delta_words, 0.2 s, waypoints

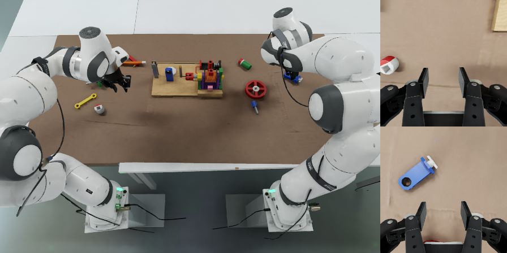R 466 937 708, 39 91 -12, 20 -22 -96, 54. L -339 908 611, 1 100 1, 100 -1 -2, 45. Camera 1049, -2 91 42, 100 2 0

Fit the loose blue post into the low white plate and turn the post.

R right 13 down 7 away 11 tipaway 2 cw 6 L right 0 close 1
